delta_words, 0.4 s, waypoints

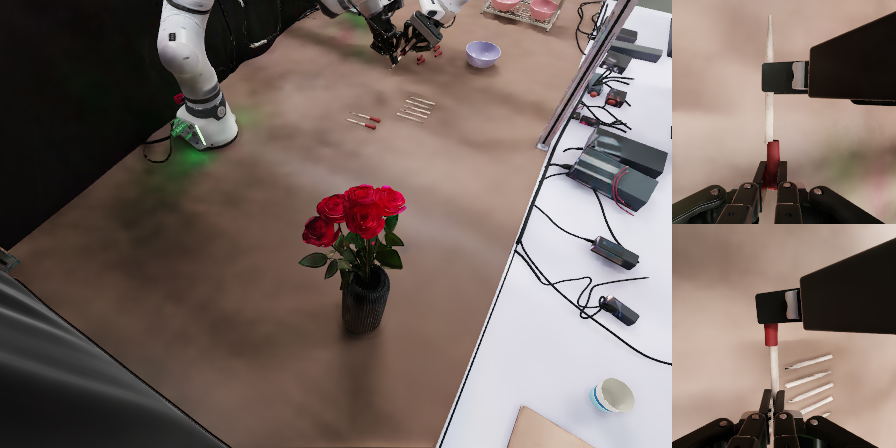R 208 750 1222, 47 84 -28, 73 -54 -42, 5. L 254 752 1287, -49 85 21, -74 -53 41, 12. Camera 869, 0 83 56, 100 0 0

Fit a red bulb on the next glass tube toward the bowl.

R right 1 up 2 away 7 tipaway 0 close 5 L left 14 down 2 near 23 tipnear 1 tipleft 2 close 12
